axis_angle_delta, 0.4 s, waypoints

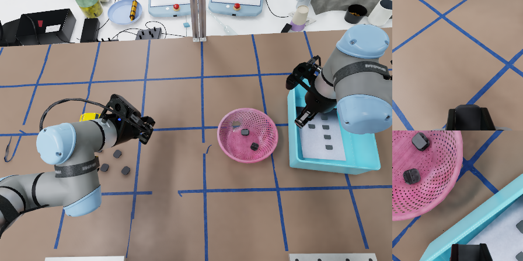R 482 -306 166, -1 0 -100, 67 -74 -1, 23. L 500 165 165, 54 -40 -74, -67 -74 -9, 25. Camera 167 -10 806, 42 4 -91, -2 -100 -5

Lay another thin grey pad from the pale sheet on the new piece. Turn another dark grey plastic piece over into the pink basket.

right position: -0.3 1.8 2.4; rotation: -0.05 -0.03 1.00 9.6; gripper: 1.2
left position: -0.1 -0.2 0.4; rotation: -0.59 -0.79 0.14 1.2; gripper: 0.0
